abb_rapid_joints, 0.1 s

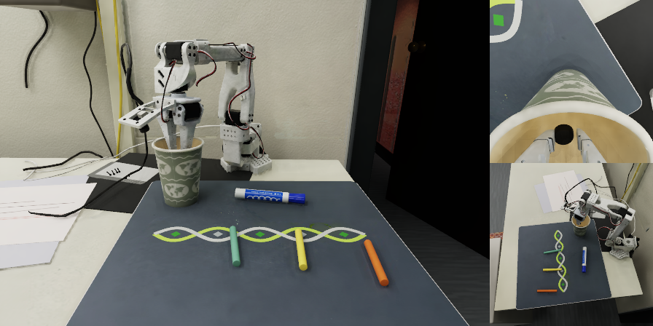R joints 23 -9 8 86 90, 175 -67 89, 8 -1 -100, -42 -91 -3, 11. Camera 662 124 266, -92 -17 -35, -19 98 1
MoveAbsJ [22.6,-9.1,8.3,86.5,90.3], vmax, fine, tool0;
g_MoveTo 11.2;

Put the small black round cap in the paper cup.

MoveAbsJ [22.7,-5.3,11.9,82.5,90.4], vmax, fine, tool0;
g_MoveTo 5.2;
